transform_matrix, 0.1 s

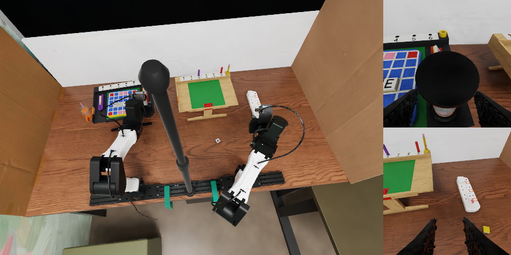R 245 -342 248, 90 -10 -42, -11 -99 0, 30. L 416 194 208, 90 -10 -43, -11 -99 0, 61. Camera -194 -10 1011, 48 -3 -88, -10 -99 -2
right matrix: 0.415 -0.112 0.903 0.245 -0.043 -0.994 -0.104 -0.342 0.909 0.005 -0.417 0.248; gripper: 0.030
left matrix: 0.423 -0.105 0.900 0.416 -0.046 -0.994 -0.095 0.194 0.905 -0.001 -0.425 0.208; gripper: 0.061

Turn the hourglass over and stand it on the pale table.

right matrix: 0.413 -0.112 0.904 0.246 -0.042 -0.994 -0.104 -0.342 0.910 0.005 -0.415 0.248
left matrix: 0.411 -0.102 0.906 0.423 -0.042 -0.995 -0.093 0.194 0.911 0.000 -0.413 0.216; gripper: 0.062
